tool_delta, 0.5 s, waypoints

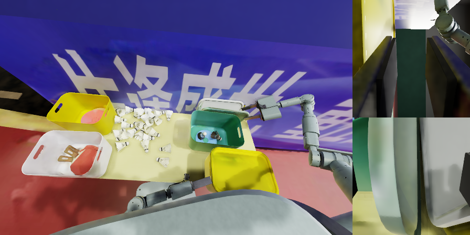R 512 651 458, -76 64 7, 9 0 100, 73. L 181 608 46, 96 -1 27, -1 -100 -1, 19. Base. Head -11 58. Camera 850, 5 85 53, 100 -6 0

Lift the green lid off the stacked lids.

R500508500500500500427 L498498500500499500548 E500500
